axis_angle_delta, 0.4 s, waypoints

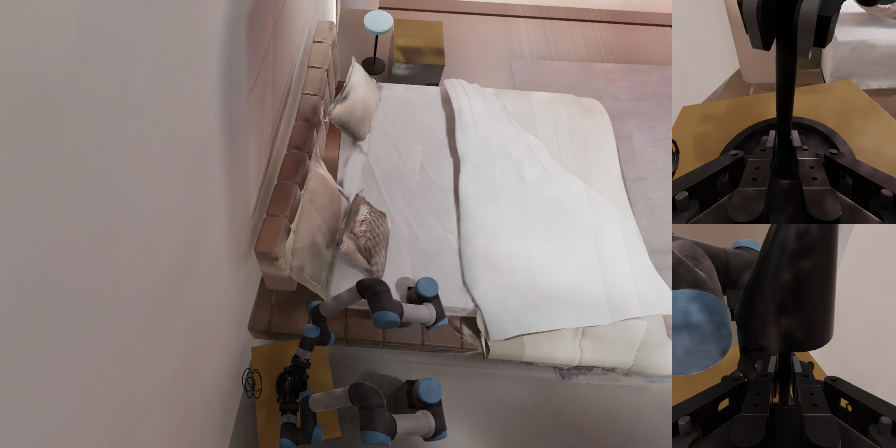R 642 279 551, 28 86 -43, 96 -23 17, 12. L 654 271 447, 9 -91 -42, -100 -6 -7, 12. Camera 441 521 2716, 2 -46 -89, -100 -8 1

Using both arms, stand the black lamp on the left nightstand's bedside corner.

right position: -7.8 -8.8 0.4; rotation: 0.02 -0.12 -0.99 5.4; gripper: 0.0
left position: -7.7 -9.0 0.3; rotation: 0.04 -0.04 -1.00 5.0; gripper: 0.0
